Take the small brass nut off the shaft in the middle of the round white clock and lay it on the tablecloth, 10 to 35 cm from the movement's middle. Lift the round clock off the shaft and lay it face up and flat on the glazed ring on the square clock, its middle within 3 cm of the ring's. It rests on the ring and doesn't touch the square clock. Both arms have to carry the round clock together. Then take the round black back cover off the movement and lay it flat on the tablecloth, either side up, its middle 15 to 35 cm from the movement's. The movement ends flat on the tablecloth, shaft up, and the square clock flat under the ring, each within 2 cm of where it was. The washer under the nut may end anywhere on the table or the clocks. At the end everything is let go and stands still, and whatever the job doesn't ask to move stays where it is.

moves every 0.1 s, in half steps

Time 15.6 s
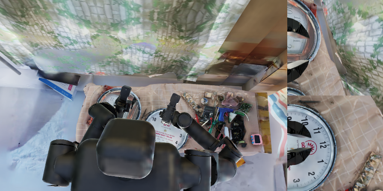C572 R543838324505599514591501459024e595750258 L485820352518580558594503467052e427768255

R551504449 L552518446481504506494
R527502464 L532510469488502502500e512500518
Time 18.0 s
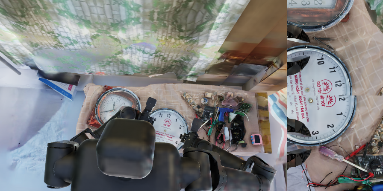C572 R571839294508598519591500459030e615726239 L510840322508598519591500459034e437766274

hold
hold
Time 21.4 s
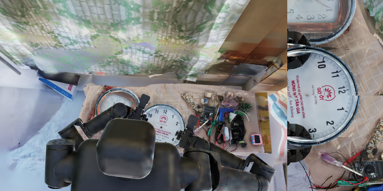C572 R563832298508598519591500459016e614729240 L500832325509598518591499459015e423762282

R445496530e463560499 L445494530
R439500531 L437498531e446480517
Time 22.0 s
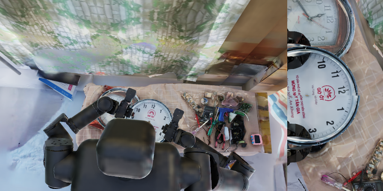C572 R544831306508598519591500459016e601746243 L481832333509598518591499459015e408756285

R439500533 L437498531
R437500533 L433498532
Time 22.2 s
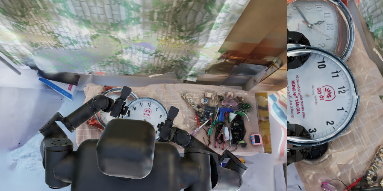C572 R537832309508598519591500459016e596750246 L475832336509598518591499459015e404754286

R439500531 L437498531
R439500531 L437498531
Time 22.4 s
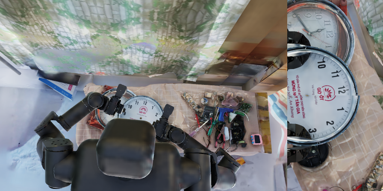C572 R531832312508598519591501459016e591754248 L468832339509598518591499459015e400752286

R437500533 L435498532
R439500533 L437498531
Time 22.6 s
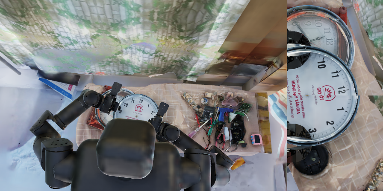C572 R525832315508598519591501459016e585758251 L462832342509598518591499459015e397749287

R439500533 L437498531
R437500531 L435498532
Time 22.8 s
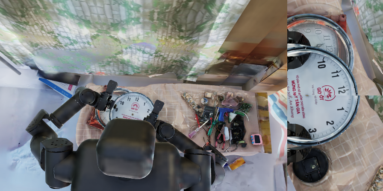C572 R518832318508598519591501459016e579760254 L456832345509598518591499459015e394747287

R439500531 L437498529
R439500531 L437500529
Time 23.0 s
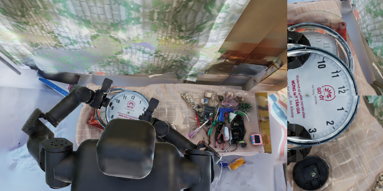C572 R512832320508598519591501459016e573762258 L449832348509598518591499459015e391744287

R439500531 L435500532
R444500528 L442498528
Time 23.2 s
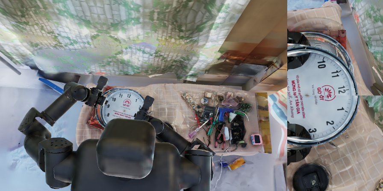C572 R506832323508598519591501459016e568764261 L443832351509598518591499459015e389742288

R454502524 L451502522
R463506520 L461506518
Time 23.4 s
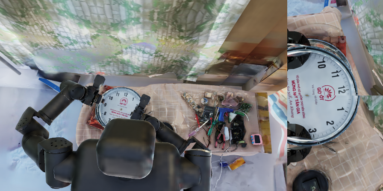C572 R501832325508598519591501459016e564764263 L438832353509598518591499459015e387740288

R473506516 L468506515
R484512511e491494526 L482512510
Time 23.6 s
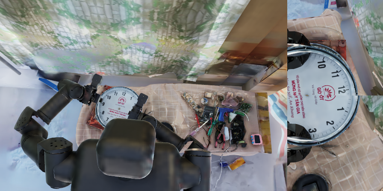C572 R498833327508598519591501459016e561764265 L436833354509598518591499459015e387739288

R493518507e499494527 L489518506
R499518504 L495518503
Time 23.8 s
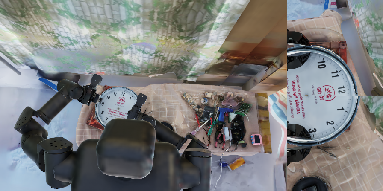C572 R497835327507598519591501459016e561764267 L435835354509598518591499460015e387740289

R501510504 L498512502
R500510502 L500510502
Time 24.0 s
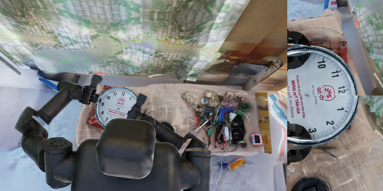C572 R497836327508598519591501459016e561764267 L435836354509598518591499460015e387740289

R503512504 L500512502
R502512502e506494519 L500514500
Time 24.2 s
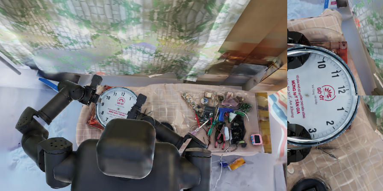C572 R497837327507598519591501459016e561763268 L434837354509598518591500459015e387740289

R502512502e506492521 L500516500
R505510503 L502512502
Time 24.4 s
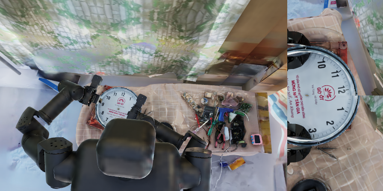C572 R497838327508598520591501459016e562763269 L434838355509598519591499460015e388740289

R504506501 L500508500
L500504500
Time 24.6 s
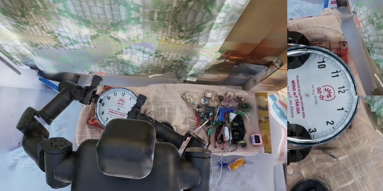C572 R497839327508598519591501459016e562763269 L435838354509598518591499460015e388740289

hold
hold
R502500502500500498514 L500502500502502502514
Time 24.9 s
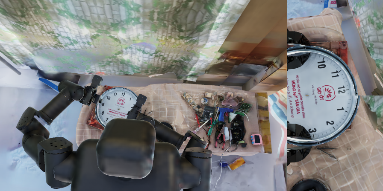C572 R497839327508598520591501459016e562763270 L435838355509598519591500459016e388741289

R502500500500500498513 L500502500502500502514
R500500500498500500511 L500502498500500500512
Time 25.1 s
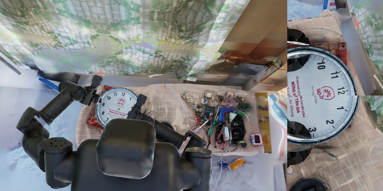C572 R498839327509598519591500459025e562763270 L434838355508598520591501459025e388741289

R496498501 L503502493498500498505
R496498503 L501502494
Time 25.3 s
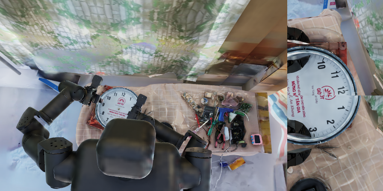C572 R498839327509598518591500459027e562763270 L434839355508598520591501459027e388741289

R496498503 L501502496
R496498503 L503502495
R496498503 L503500495
R496480503 L503484495
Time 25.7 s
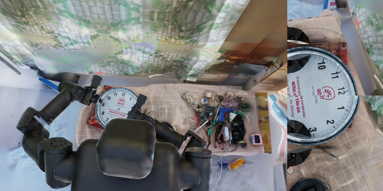C572 R498839327509598518591500459027e562762270 L434838355508598519591501460027e388740289

R496464503 L503466495
R504444499 L500448500
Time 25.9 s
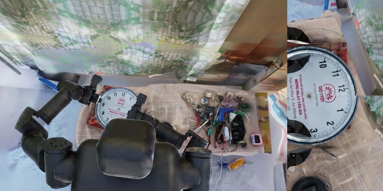C572 R498834327509598518591500459027e563762270 L434834354508598519591501460027e386739288

R511434494 L496438501
R531460479495496503500 L492448502505502497518
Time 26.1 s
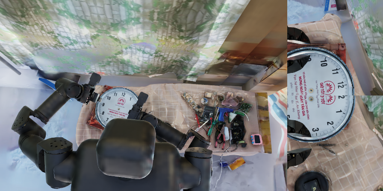C572 R500829326508598517591500460027e567761270 L433828355508598520591501460029e384737288

R549490468489492504500e567478501 L490462502509502496518
R553504469489494504500e565478499 L491476496507500496514
